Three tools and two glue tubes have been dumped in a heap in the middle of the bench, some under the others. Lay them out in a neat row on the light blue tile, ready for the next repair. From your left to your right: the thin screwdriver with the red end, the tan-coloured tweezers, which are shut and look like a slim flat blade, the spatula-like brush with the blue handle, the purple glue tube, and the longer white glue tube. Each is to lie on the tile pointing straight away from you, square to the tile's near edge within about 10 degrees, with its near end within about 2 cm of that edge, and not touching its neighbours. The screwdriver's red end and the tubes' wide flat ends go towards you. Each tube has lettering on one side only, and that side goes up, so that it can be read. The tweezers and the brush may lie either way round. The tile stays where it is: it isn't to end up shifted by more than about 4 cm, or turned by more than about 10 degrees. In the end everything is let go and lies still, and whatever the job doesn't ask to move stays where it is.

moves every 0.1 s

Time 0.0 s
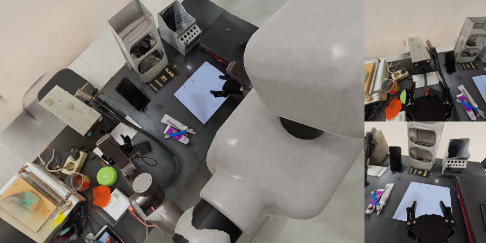C572 R532747369431559542552499586070e631659305 L437718300448556564577498564071e525668198

R498500497501495498500
R496501493503490497500
R491501487506479494500
R487502481508470491500
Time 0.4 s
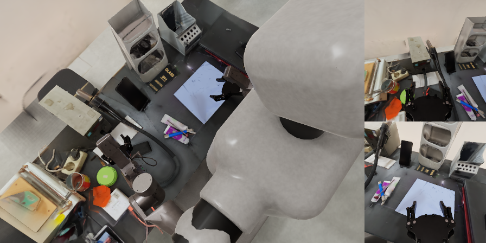C572 R530748365428563530531491595070e633658312 L437718300448556564577498564071e525668198

R485501480510466490500
R484502479511464490500
R483502479511463490500
R483501479511463489500
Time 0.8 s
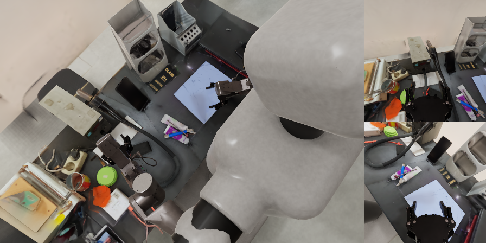C572 R524750354431572501477476594070e634659331 L437718300448556564577498564071e525668198

R483500480511463490500
R482499480511463490500
R482500482511463490500
R480499481511463491500
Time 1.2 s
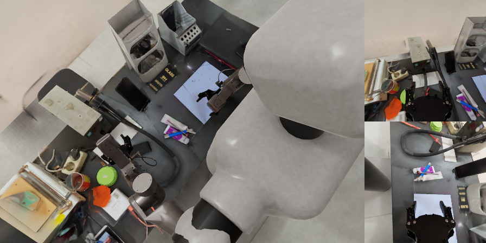C572 R519751344450584479427473563070e625662349 L437718300448556564577498564071e525668198

R480500483511463491493
R480500482511463491493
R478500482511464491488
R477499480510464491491
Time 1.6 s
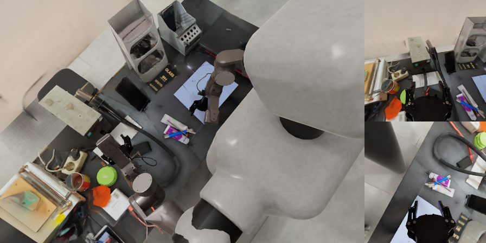C572 R514753335479594472402482511059e605668359 L437718300448556564577498564071e525668198

R477499480510464491487
R477500480510464491491
R478500479510463490487e423496516
R478500479511463490491e408475529
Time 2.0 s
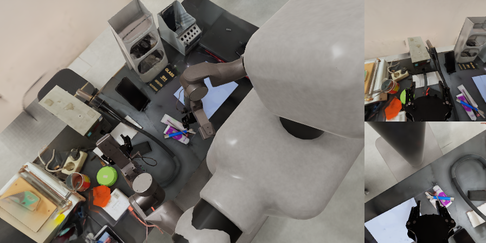C572 R508754324508598480409499458044e577670363 L437718300448556564577498564071e525668198

R480500487512464492486
R480501492512466492490
R484500494509475494494e434471493
R487499498507483497500e456479490
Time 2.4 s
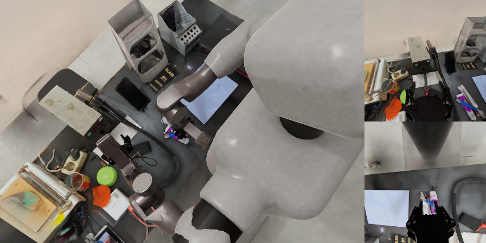C572 R502754319523597499435515426032e547659365 L437718300448556564577498564071e525668198

R494500501504492499500
R496499500
R499500501
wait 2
R498506501
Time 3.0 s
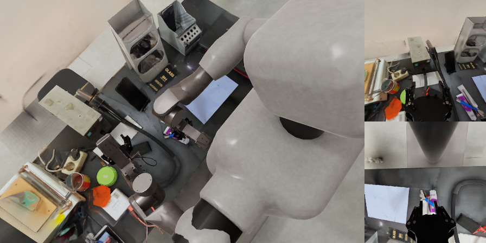C572 R501754319523597502438517423032e543657364 L437718300448556564577498564071e525668198

R496512502
R500521501
R504528500500501499500e490498491
R506525500e489496493
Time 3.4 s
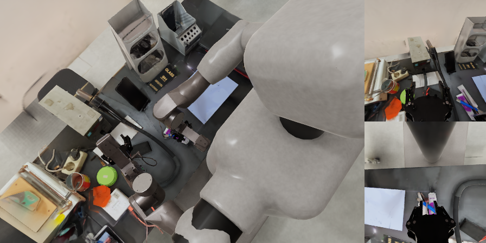C572 R501763319524597501437516424032e541658361 L437718300448556564577498564071e525668198

R503517505
R502510502
R503507499
R503505498500499500487
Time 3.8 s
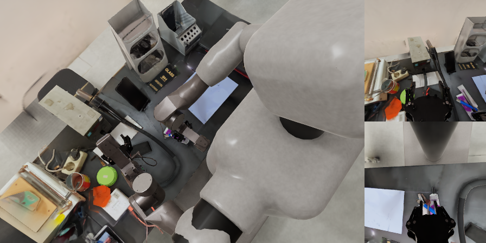C572 R502767321524597503437517424030e539658359 L437718300448556564577498564071e525668198

R503505499500499500487
R502503499500500500473e495496500
R501501499500500500480e495495500
R499499501500499500485
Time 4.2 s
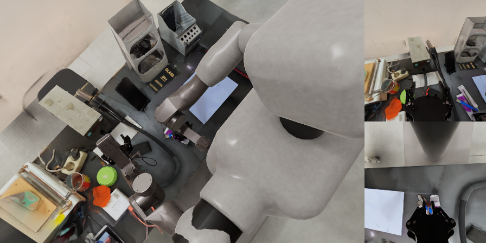C572 R502768320524597503437518424016e539657359 L437718300448556564577498564071e525668198

R500500499500500500485
R500500499500500500485
R500494499
R501488499
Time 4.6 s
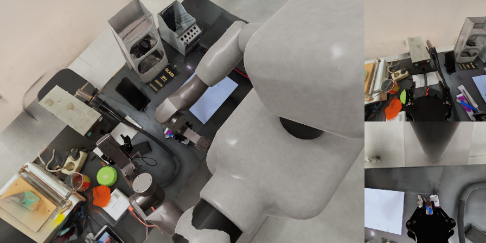C572 R502767320524597503438518424016e538656360 L437718300448556564577498564071e525668198

R499478501
R499470502
R498474502e494480515
R498482502e491480511
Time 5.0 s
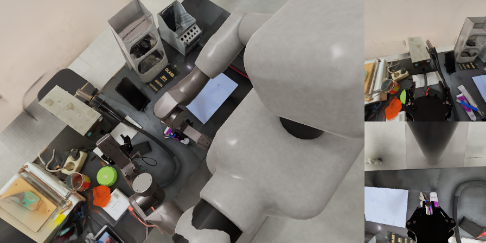C572 R503757319524597502437517424016e538652365 L437718300448556564577498564071e525668198

R498491505
R499497502
hold
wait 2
R507501507497502501490
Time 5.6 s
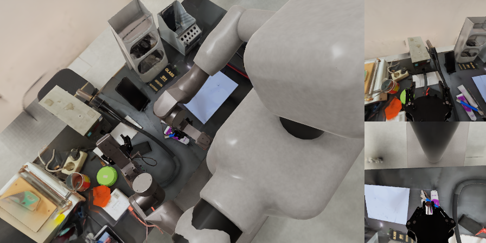C572 R503755320523597502437516424016e538649367 L437718300448556564577498564071e525668198

R513501513495504503490
R527504530494505506490
R537506539493505509490e550484546
R544511546498501509490e551484539
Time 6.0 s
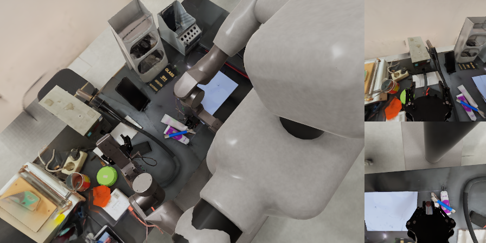C572 R511757329514599492432503427016e551646380 L437718300448556564577498564071e525668198

R541514546503496509490
R531522530503497506490
R520528519503498503490
R511528507
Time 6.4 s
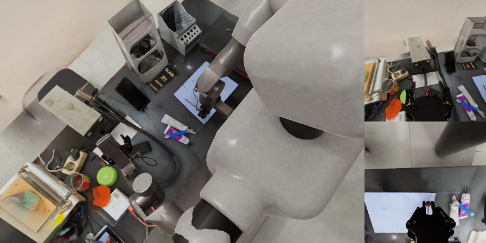C572 R523767343503600497435500424016e563644386 L437718300448556564577498564071e525668198

R506525502
R502516498
R502509499
R501504499500500500514
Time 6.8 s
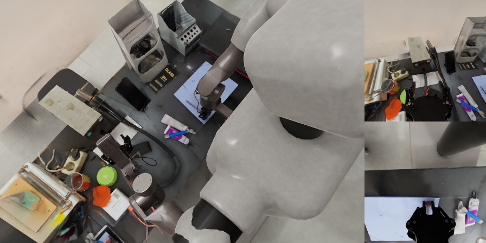C572 R524772343504600497435500424017e562647384 L437718300448556564577498564071e525668198

R501502499500500500509
R501501499500500500506
hold
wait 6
R499493499
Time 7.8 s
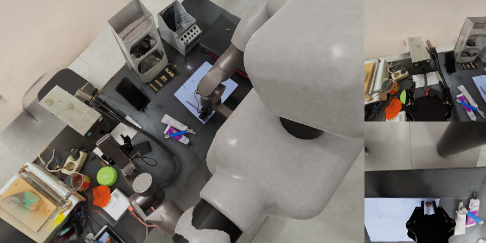C572 R524772343504600497435500424024e562647384 L437718300448556564577498564071e525668198

R498485499500499500500
R487477494501492501500
R477473490503486502500
R461479479505476503500
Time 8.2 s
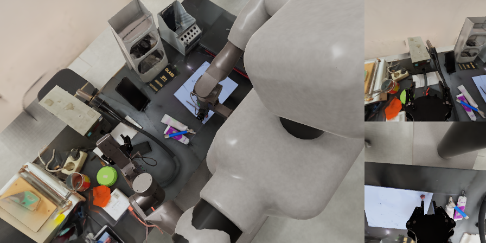C572 R518764339503600501448502415024e557644383 L437718300448556564577498564071e525668198

R452486473506469503500
R445489469507466504506
R445491471508466505506e455501465
R448492472508468505500e463502465
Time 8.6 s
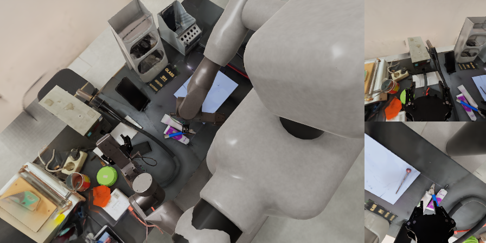C572 R497760328495599511494510401029e538644372 L437718300448556564577498564071e525668198

R452493472507471504500
R466495477504479502500
R477496487503486501500
R489498498502494501500e500506494
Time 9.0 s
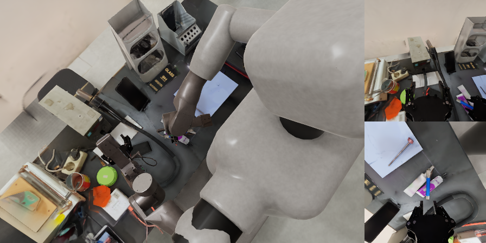C572 R484758320488598514521516404030e529643362 L437718300448556564577498564071e525668198

R495499500e505508500
R502501500
hold
R501500502
hold
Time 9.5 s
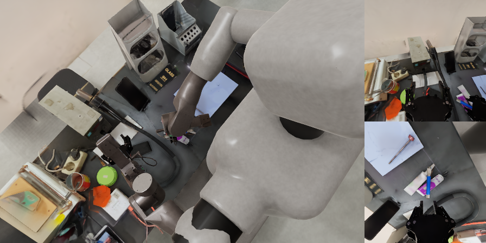C572 R484758320488598514521516404030e530645362 L437718300448556564577498564071e525668198

hold
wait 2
R500505501
R499511501
R500521501
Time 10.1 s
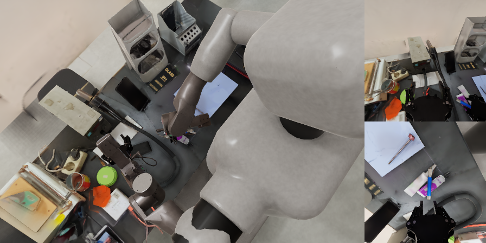C572 R484761321488598514521517404030e531647361 L437718300448556564577498564071e525668198

R500528500501500499500e508523485
R501525501e510523486
R502520497
R500512497
